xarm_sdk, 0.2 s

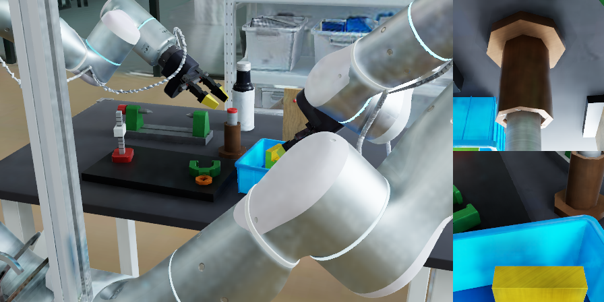R 568 -207 89, 26 66 -70, 93 -37 0, 68. L 715 12 139, -11 -80 -59, 99 -14 2, 53. Camera -563 -394 560, 88 27 -39, 29 -96 -1
right.set_servo_cartesian([567.9, -207.1, 88.5, -180.0, -45.2, 68.1])
right.set_gripper_position(685)
left.set_servo_cartesian([715.3, 12.0, 138.6, 178.4, 54.2, 80.3])
left.set_gripper_position(528)

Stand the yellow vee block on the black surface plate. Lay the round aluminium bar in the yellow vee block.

right.set_servo_cartesian([577.0, -185.7, 68.6, -179.9, -44.8, 68.6])
right.set_gripper_position(680)
left.set_servo_cartesian([706.5, -13.2, 121.3, 179.0, 54.4, 80.2])
left.set_gripper_position(521)
